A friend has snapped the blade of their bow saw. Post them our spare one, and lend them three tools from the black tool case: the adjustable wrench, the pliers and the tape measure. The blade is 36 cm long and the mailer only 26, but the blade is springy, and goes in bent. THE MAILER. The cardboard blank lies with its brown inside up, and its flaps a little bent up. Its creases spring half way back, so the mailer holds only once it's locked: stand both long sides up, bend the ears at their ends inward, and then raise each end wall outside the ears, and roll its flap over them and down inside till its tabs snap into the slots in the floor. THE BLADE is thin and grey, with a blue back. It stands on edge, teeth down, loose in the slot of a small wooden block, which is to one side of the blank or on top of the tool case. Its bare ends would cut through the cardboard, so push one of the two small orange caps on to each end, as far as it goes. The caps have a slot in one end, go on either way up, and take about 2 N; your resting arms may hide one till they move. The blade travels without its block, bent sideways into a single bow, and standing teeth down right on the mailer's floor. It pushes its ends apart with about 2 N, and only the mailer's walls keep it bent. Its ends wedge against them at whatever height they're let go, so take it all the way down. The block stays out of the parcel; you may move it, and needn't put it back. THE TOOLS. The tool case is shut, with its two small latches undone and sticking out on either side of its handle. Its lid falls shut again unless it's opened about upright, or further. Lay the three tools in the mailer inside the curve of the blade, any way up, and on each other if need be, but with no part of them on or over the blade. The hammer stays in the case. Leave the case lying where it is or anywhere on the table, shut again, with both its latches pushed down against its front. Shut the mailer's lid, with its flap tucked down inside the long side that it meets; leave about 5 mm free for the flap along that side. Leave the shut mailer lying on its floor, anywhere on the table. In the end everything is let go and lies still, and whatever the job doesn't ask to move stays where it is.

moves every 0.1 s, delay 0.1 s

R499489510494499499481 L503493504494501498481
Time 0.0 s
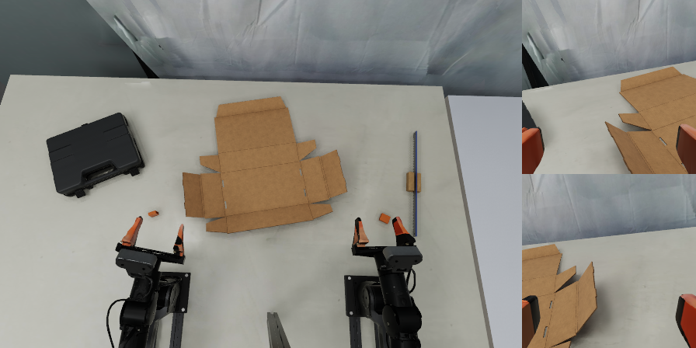C572 R574699281495523597599514502100 L436695279516518597598510482100

R499478520488499498481 L505486508488501496481
R499473522489499497491 L506484509487501496491
R496478529488497497500 L509484513484502494500
R493489534484496496500 L511486517481502493500
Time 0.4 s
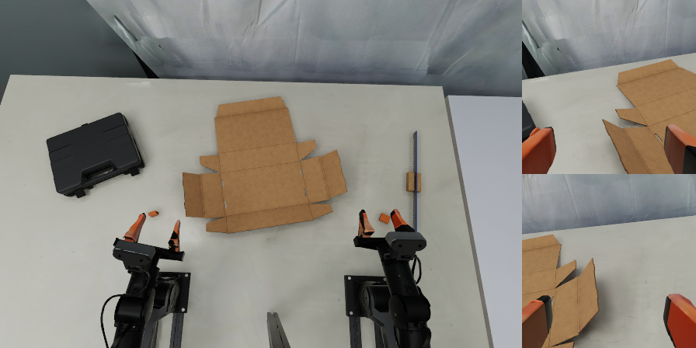C572 R573694287494538592599514501082 L437691282517530594598505481082

R488502535481494496500 L514490520478501493500
R485511533481494497500 L515494522478500493500
R482522526480494498500 L517502522477499493500
R480528520479494498500 L517507521477498495500
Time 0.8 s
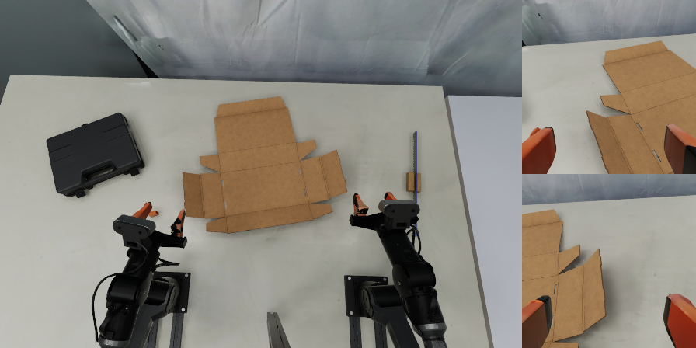C572 R569695297490555583599511505082 L441689287521549585598494479082

R479532512479494498500 L518513518477498496500
R478534507479494497500 L519518515477497497500
R478536500479494497500 L521524509477497498500
R478536495479494496500 L522528505477496498500
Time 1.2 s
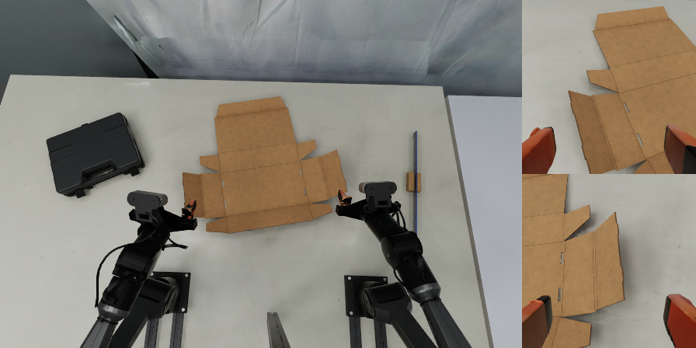C572 R561708301485576563599511510082 L448695293522571567598484485082

R479535489479495495500 L521533498477495500500
R480534486479496494500 L521535493478494501500
R488523490486498495500 L515525494485495501500
R490519489487498494500 L513524491486495503500
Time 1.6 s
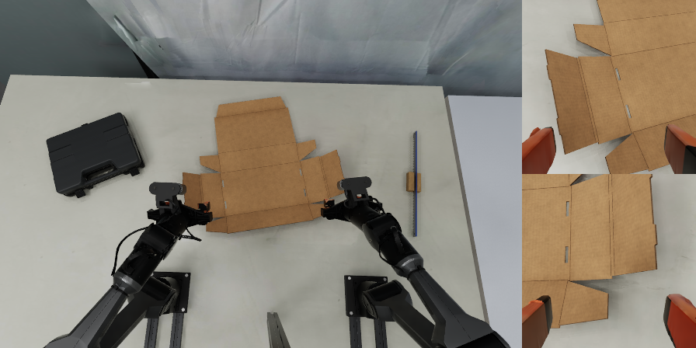C572 R554720296487589543599508514082 L454707292518586548598482495082

R489519488486498494500 L514528486485495504500
R490517489487498494500 L512525487487495504500
R489516490487498493500 L511526484488494505500
R488514492488498493500 L510526482488493506500
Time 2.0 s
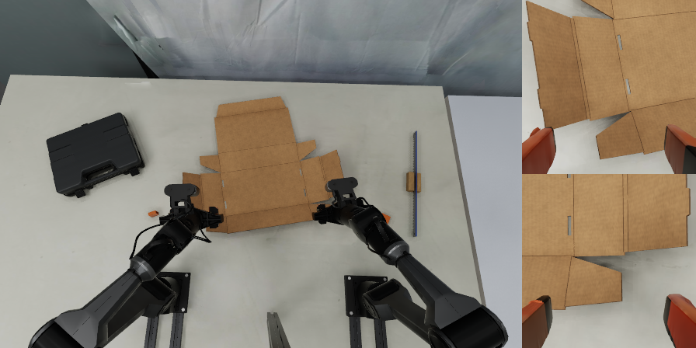C572 R551725293492595529599504515082 L459715287513592536599486501082

R489512493488499493500 L509526482488493506500
R493509495491499494500 L505520486491495505500
R498505497495500496500 L504517488493495506500
R500502499 L503515489494495506500
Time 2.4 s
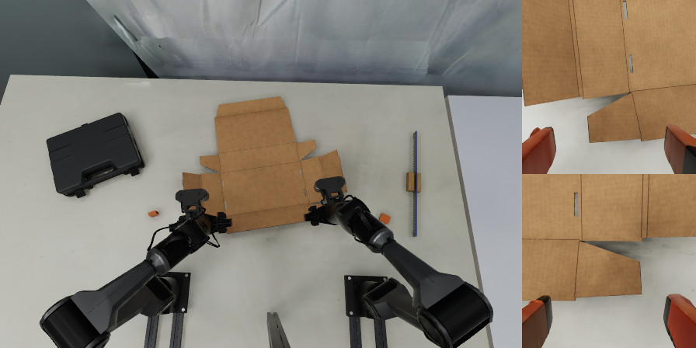C572 R547728291497598519599500516082 L462721283507596527599491508082

L503514490495495506500
L502512491496496505500
L502510493496497505500
L501509494497497504500
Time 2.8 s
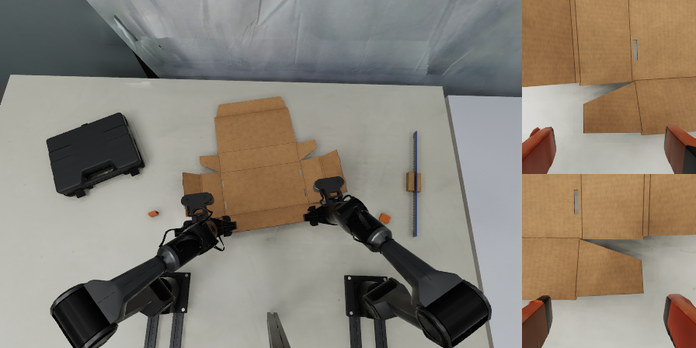C572 R547728291497598519599500516082 L463725280502597523599495512082

L501508494497497504500
L502507494497497504500
L502507495497498504500
L501504497498499503500
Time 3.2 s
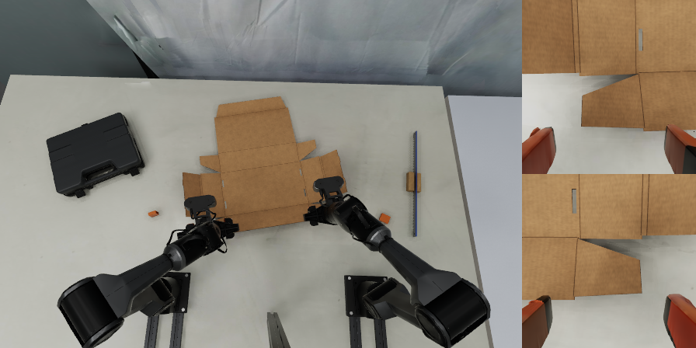C572 R548728291498598519599499516082 L464727278498598520599499515082

L501502499
hold
hold
R500508503 L500512504
R499516506 L499525508
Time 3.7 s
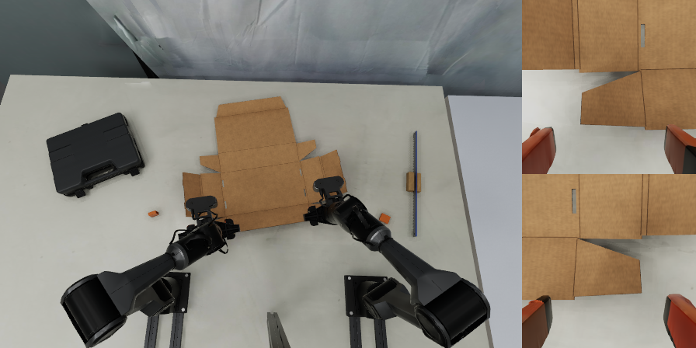C572 R548729291498598518599499516082 L464729278496598519599501516082

R498522509 L499533512
R498525510 L498537513501499500500
R499525510 L501525509
R500525511501500501500 L505513505
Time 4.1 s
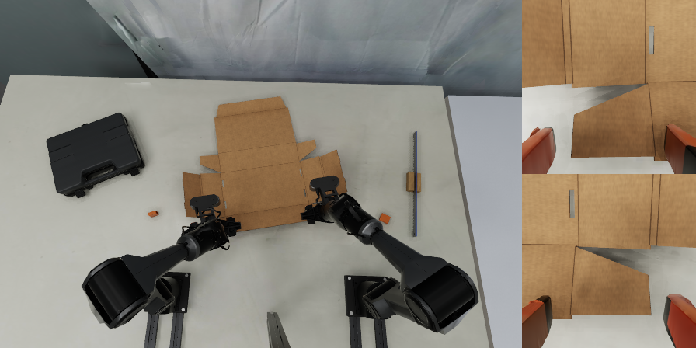C572 R547736293499598518599498517082 L464739282495598519599502516082

R497517507 L505498506500499499488
R495509503 L504489509500499500488
R494497503501500501488 L506485511500499500486
R493489506501500501488 L505483510499499500491
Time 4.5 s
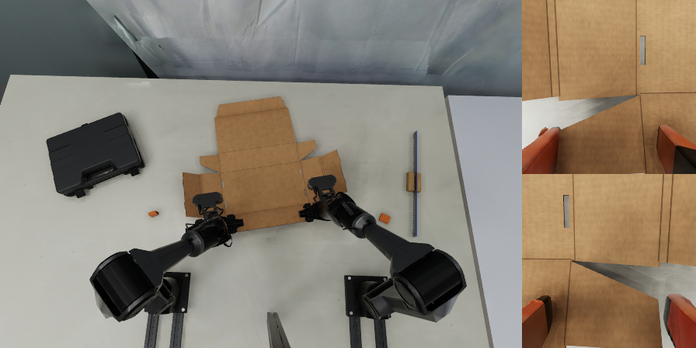C572 R546740295499598518599498516076 L466738284495598519599502516066

R491484508501500501487 L507483509500500500484
R489482509501500501491 L509484509500500499488
R486482508502499502484 L512487509500500498480
R484483507502499502487 L515489508501500498485
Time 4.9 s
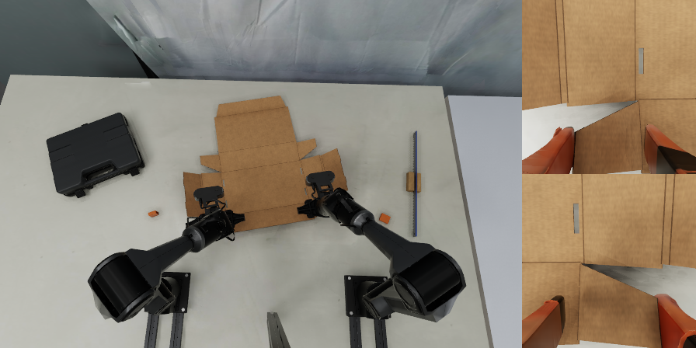C572 R544736298500598517599497517057 L467733287493598518599504517044

R483485504501500503480 L512493506501500498476
R483488502501500502485 L509497503500500499482
R488492500500501502476 L507500501500500499472
R492496499500501502482 L505500500500500499479
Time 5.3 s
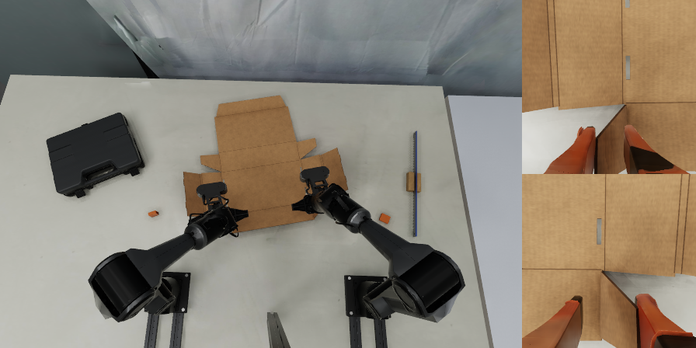C572 R539732299499598519598497518028 L469731288494598519599503516007

R496498499500501502473 L504500500500500499494
R497499499500501501480 L499502498
R497499499500501501494 L499502498
L497502497
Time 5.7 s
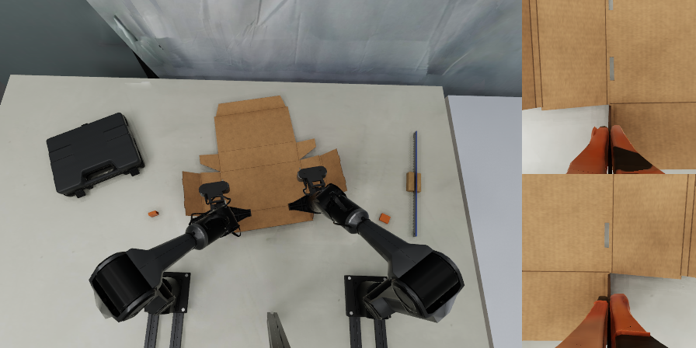C572 R538732299498598519599499516002 L471731289497598520599500516002

L497502497
L498502498
R507500500495499499499 L503502497493499500498
R512499501490498498499 L508502496489498499498
R515499501486498498499 L513501495485498499498
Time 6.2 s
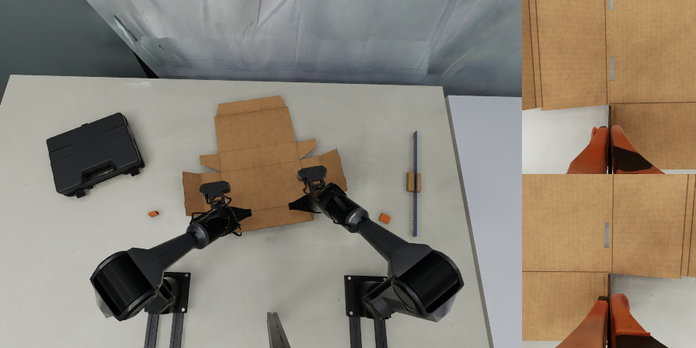C572 R539731299498599515598499517002 L473731289497599517599500517002

R516500501485498498499 L514502495483498498498
R516501499484498498499 L514502494483499498498
R516501499484499498499 L514503494483498498498
R517501499484498497499 L515504493483498498498
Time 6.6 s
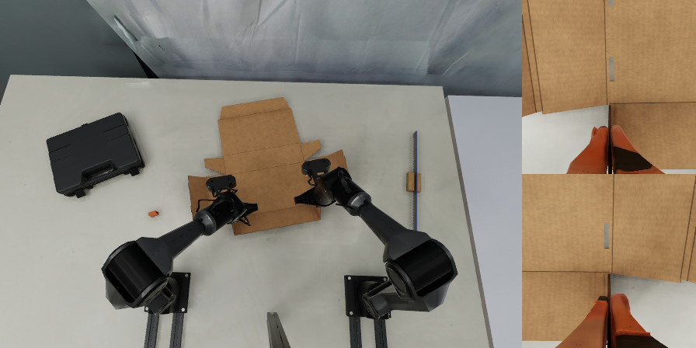C572 R544731301501600499598499520002 L478731289499600500598501518002

R517502498484498497499 L515504493483498498498
R512502497489499498529 L510504494487499498498
R507502496493500499529 L504504494492499499498
R503501497497500500518 L501504495496500500498
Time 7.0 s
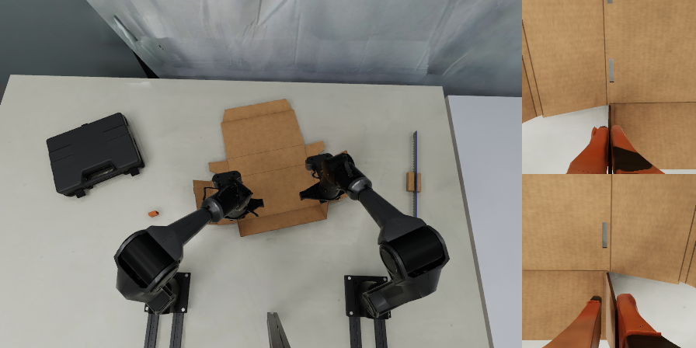C572 R548732300504599486598499521028 L481731288502599488598501520002

L501504495497500500498
L501504495497500500498
L501504495497500500498
L501504495497500500498
L501504495497500500498
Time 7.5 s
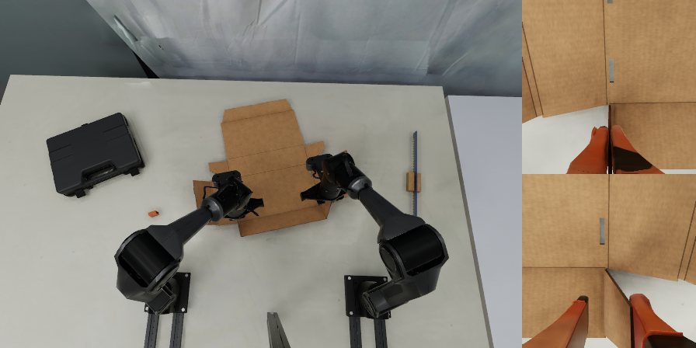C572 R548732300504599485598499521029 L481731288502599488598501520002

L501504495
R500485501507500502500 L500503496
R500471502514500503500 L500503496
R501468514519501504500 L500503496
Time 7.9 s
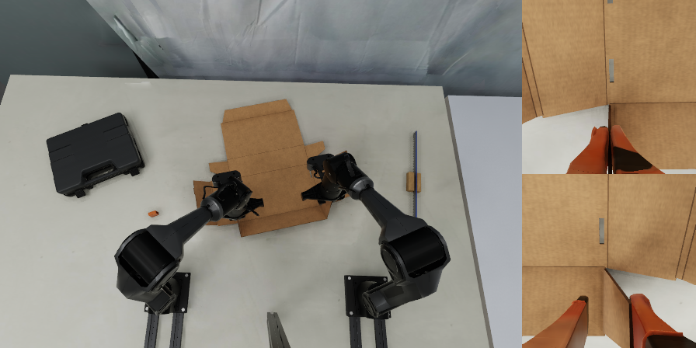C572 R548729300503599488598499521029 L481731288502599487598500520002

R502474525522501505500 L500503496
R502489537517500503540 L500503496
R503499543512500502540 L500503496
R502504539507500501536 L500503497
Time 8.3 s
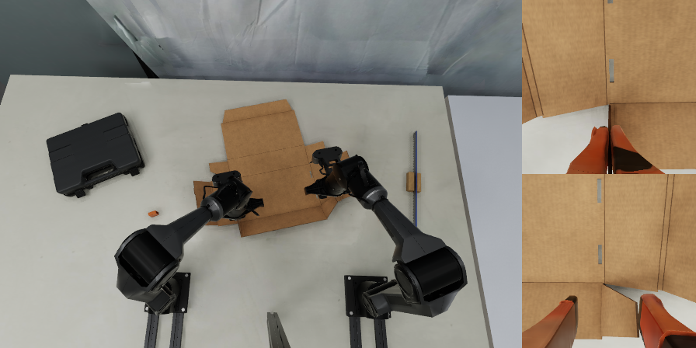C572 R549722309498600507598500520064 L481731288502599487598500520002

R500507540505500500517 L500503497
R498509542503499500506 L500503497
R498509541503499500500 L500503497
R498510541 L500503497
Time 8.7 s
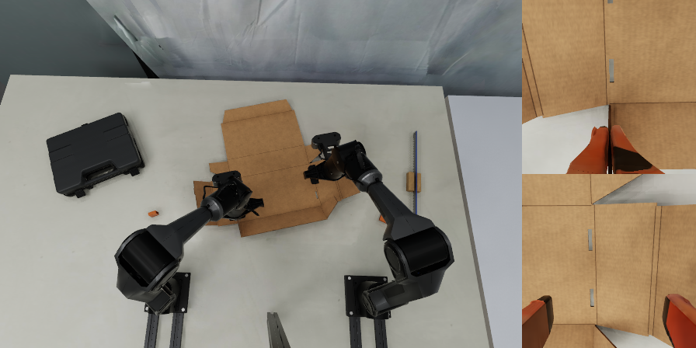C572 R548726322498600510598500520080 L481731288502599487598500520002

R498510540 L500503497
R498509537 L500503497
R499506524 L500503497
R499505518 L500503497
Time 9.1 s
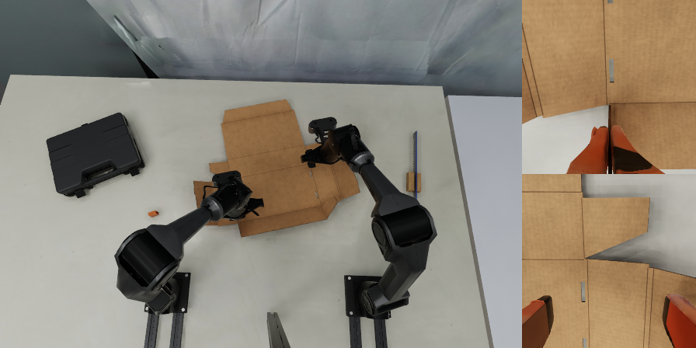C572 R547729334498599512598500521080 L481731288502599487598500520002

R499504517 L500503497
R499504517 L500503497
R500504515 L500503497
R500503512 L500503497
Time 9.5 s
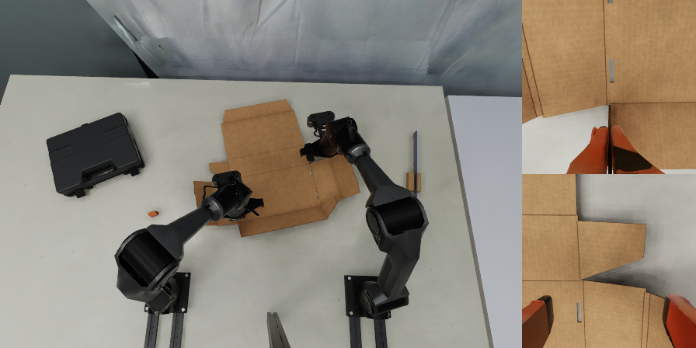C572 R547731339498599511598500521080 L481731288502599487598500520002

R500502511 L500503497
R499502510 L500503497
R499501509 L500503497
R499502509 L500503497
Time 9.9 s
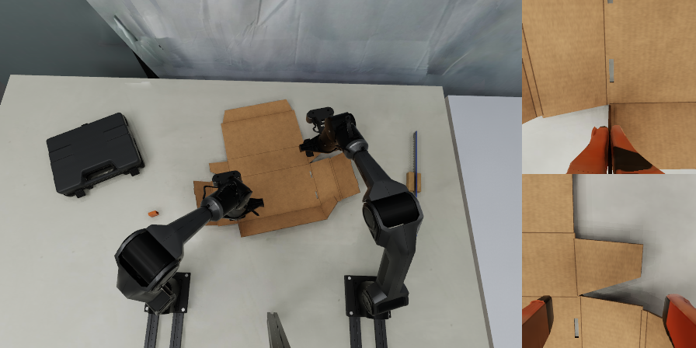C572 R547732343498599511598500521080 L481731288502599487598500520002

R500501507 L500503497
R500500504 L500503497
R500500502 L500503497
L500503497
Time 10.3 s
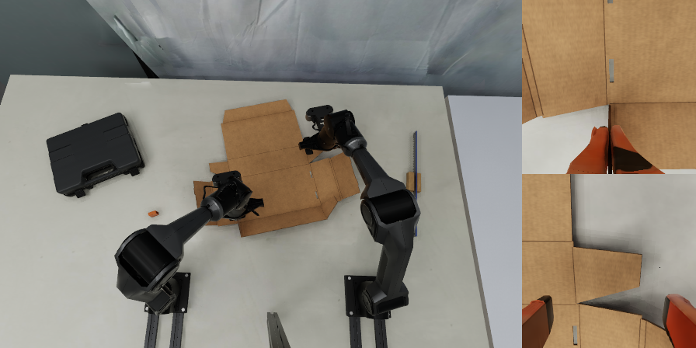C572 R547732344498599511598500521080 L481731288502599487598500520002

L500503497
L500503497
L500503497
L500503497
L500503497
L500503497
L500503497
L500503497
L500503497
L500503497
R499508503 L500503497
R498516506 L500503497
R497523508499499500500 L500503497
R496525511 L500503497
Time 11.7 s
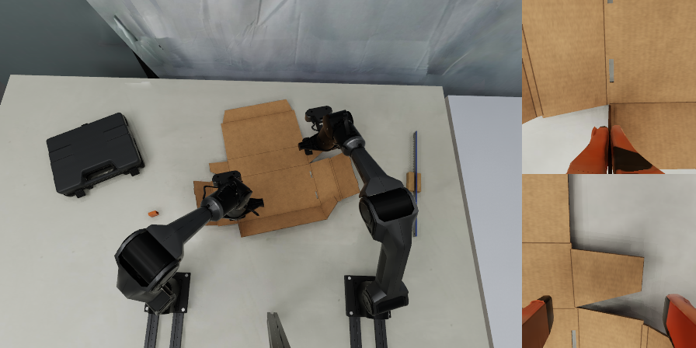C572 R547736345499600509598499521080 L481731288502599487598500520002

R495524513 L500503497
R495524513501499500500 L500503497
R493515510 L500503497
R491507506 L500503497
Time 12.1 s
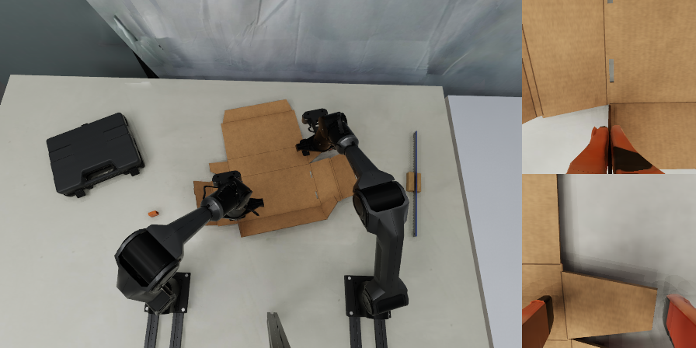C572 R546744347499600507598499522080 L481731288502599487598500520002

R490494502502500501489 L500503497
R490485500502500501489 L500503497
R489481498501500501487 L500503497
R489476497501501500492 L500503497
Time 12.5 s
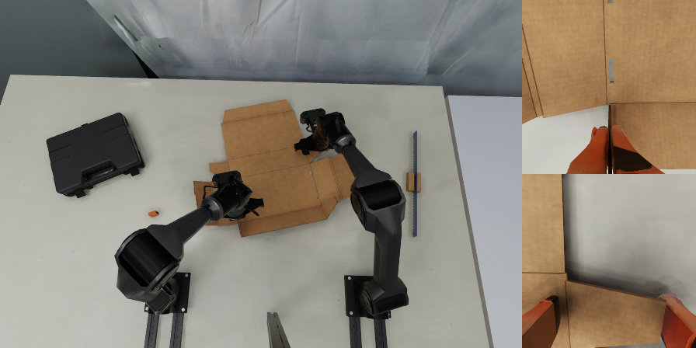C572 R544743348499600508597499523066 L481731288502599487598500520002

R488476496501501500484 L500503497
R486479495501500500487 L500503497
R483483494501500501480 L500503497
R481487493501500501485 L500503497
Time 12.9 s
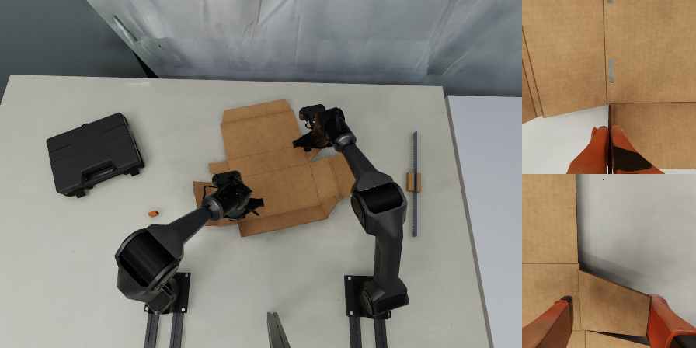C572 R543737348499600509598499522044 L481731288502599486598501521002

R482491494501500501476 L500503497
R484495494500500501482 L500503497
R489502497500500501485 L500503497
R493508500500501500492 L500503497
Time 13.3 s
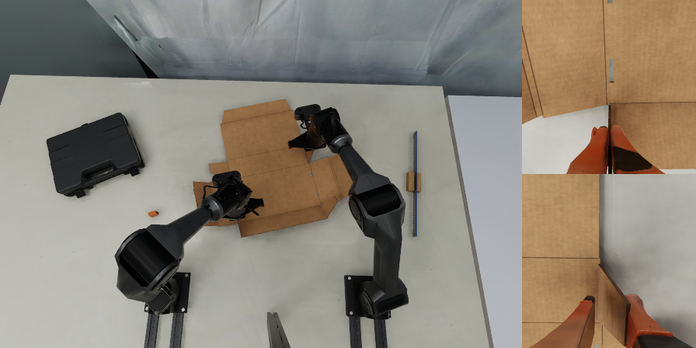C572 R539735347499600509597499523017 L481731288502599486598501521002

R495511501 L500503497
R495512500 L500503497
R495510501 L500503497
R495509502 L500503497
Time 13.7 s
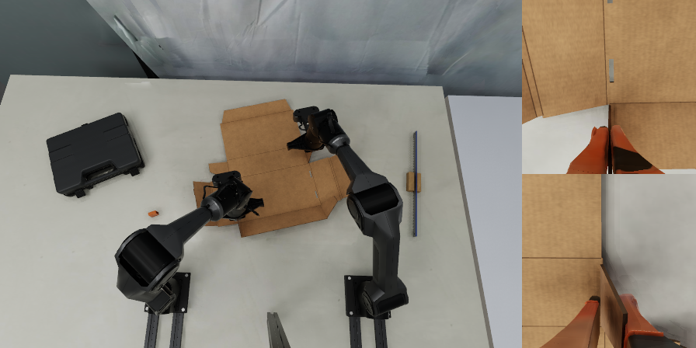C572 R539739346499600508598499522013 L481731288502599486598501521002

R495510502 L500503497
R495511501 L500503497
R496510500 L500503497
R496507500 L500503497
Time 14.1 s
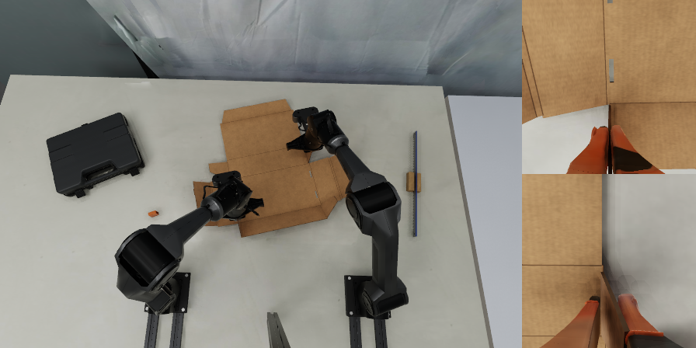C572 R538740347499600508598499522013 L481731288502599486598501521002

R496505499 L500503497
R497504500 L500503497
R498503500 L500503497
R498503500501500501487 L500503497
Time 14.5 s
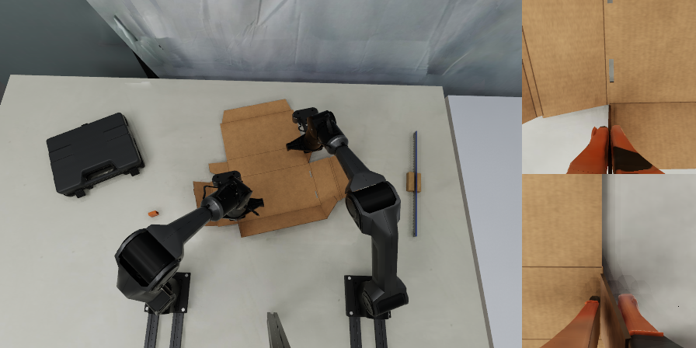C572 R538741347499600508598499522013 L481731288502599486598501521002

R497503500501500501487 L500503497
R498503500 L499503497
R499503500 L499503498
R499503500 L499503497
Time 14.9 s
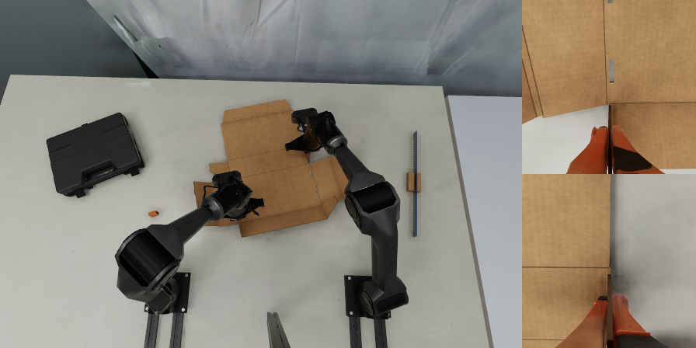C572 R537741347498600508598500522002 L481731288503599486598500521002

R499503500 L499503497
R499503500 L499503498
R499503500 L499503498
R499503500 L499503497
R499503500 L499503497
R499503500 L499503497
R499503500 L499503498
R499503500 L499503497
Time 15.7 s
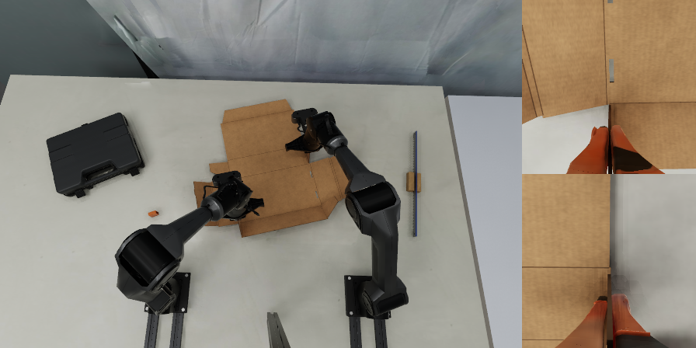C572 R538741347498600509598500522002 L481731288503599486598500521002

R499503500 L499503497
R499502501 L499503498
R500502501 L499503497
R500502501 L499503497
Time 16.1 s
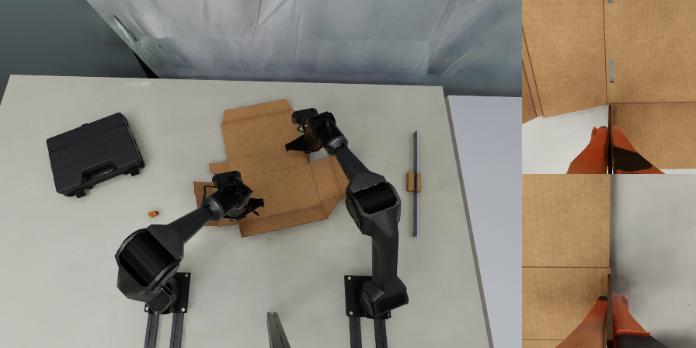C572 R538741347498600509598500522002 L481731288503599486598500521002

R500502501 L499503498
R501499499506500503499 L499503498499501501529
R501495497512500506499 L499503497499501501529
R501493496517499507499 L499501499500500501519
R502492495519499507499 L499496502
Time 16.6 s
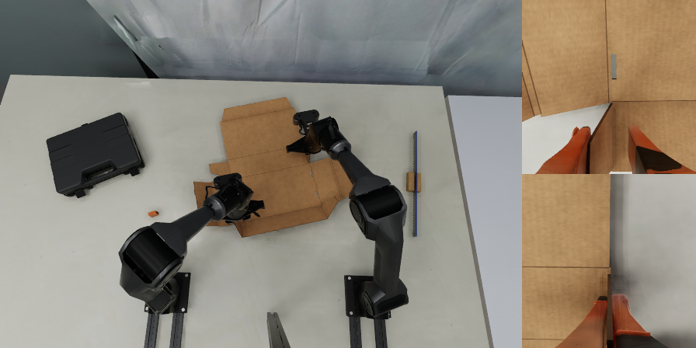C572 R538740346494598520597502522002 L482733286501598483598502521030

R502492494520499507499 L499485504510500500500
R502493493521499507499 L499475505518500500500
R502493492520499507499 L499467507525499500500
R502493492520499507499 L500463511529498500500
